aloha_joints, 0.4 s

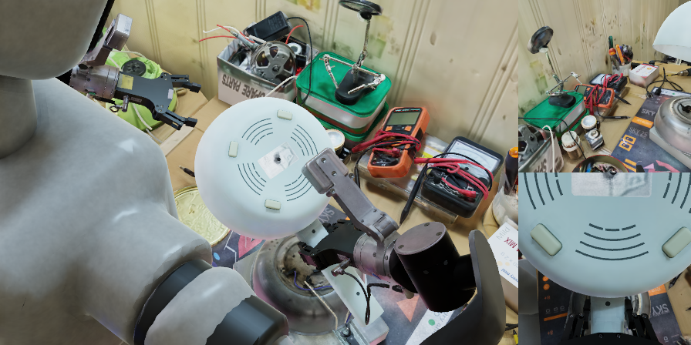R joints -25 64 5 -127 21 26 52, 290 -162 256, 21 66 -72, 97 -22 7, 41. L joints 18 44 1 -107 -21 6 -41, 396 186 233, 58 -72 -38, -81 -58 -12, 71. Camera -109 -360 996, 48 37 -80, 61 -79 0
[0.322, 0.763, 0.010, -1.875, -0.364, 0.112, -0.720, 1.00, -0.430, 1.108, 0.084, -2.213, 0.362, 0.456, 0.903, 0.58]

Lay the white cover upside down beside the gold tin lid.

[0.206, 0.865, 0.036, -1.805, -0.411, -0.096, -1.002, 1.00, -0.274, 0.874, -0.118, -2.057, 0.384, 0.041, 0.930, 0.00]
